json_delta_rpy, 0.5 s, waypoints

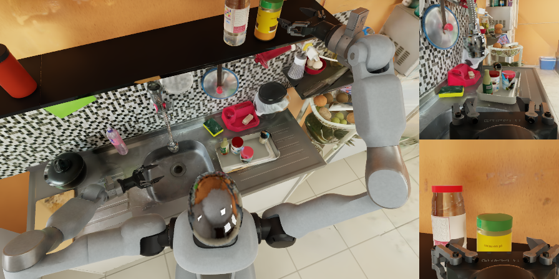R 583 -278 798, 85 53 -8, 53 -85 0, 100. L 320 242 209, 46 -86 -21, -88 -47 0, 66. Camera -177 11 1243, 54 -1 -84, -5 -100 -2

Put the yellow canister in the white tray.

{"right": {"position": {"x": 77.4, "y": 43.7, "z": -12.2}, "rotation": {"roll": -0.3, "pitch": 0.4, "yaw": 0.0}, "grip": 1.00}, "left": {"position": {"x": -0.2, "y": -0.1, "z": 0.0}, "rotation": {"roll": 0.0, "pitch": -0.1, "yaw": 0.0}}}
